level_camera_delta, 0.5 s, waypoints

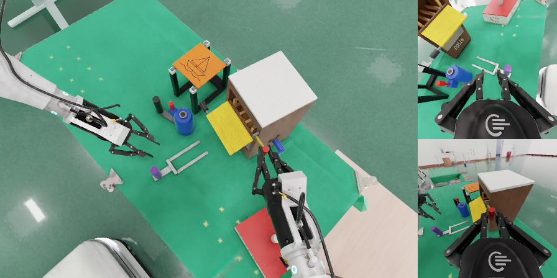R 137 646 204, -15 34 93, 99 0 16, 17. L -165 776 254, 69 70 -19, -47 23 -85, 36. Camera 895, 0 94 34, 100 0 0

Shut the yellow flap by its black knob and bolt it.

R500500500500500500483 L553471550524518511499
